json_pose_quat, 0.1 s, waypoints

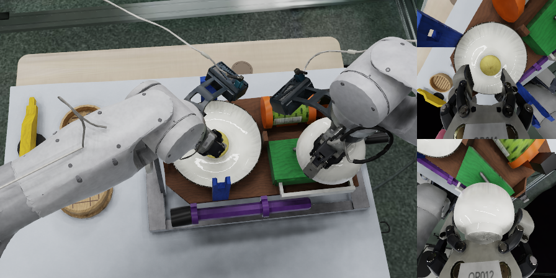R 406 -168 231, 0 1 -100, 65 -76 -1, 119. L 470 37 177, 26 -30 -92, -74 -67 1, 63. Camera 129 62 1014, 37 -3 -93, -7 -100 0
{"right": {"position": [0.406, -0.168, 0.231], "rotation": [0.007, -0.937, -0.349, -0.001], "gripper": 0.119}, "left": {"position": [0.470, 0.037, 0.177], "rotation": [0.085, 0.896, -0.395, 0.184], "gripper": 0.063}}

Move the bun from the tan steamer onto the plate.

{"right": {"position": [0.407, -0.171, 0.232], "rotation": [-0.001, -0.938, -0.348, -0.002], "gripper": 0.078}, "left": {"position": [0.471, 0.042, 0.210], "rotation": [0.087, 0.893, -0.398, 0.189], "gripper": 0.064}}
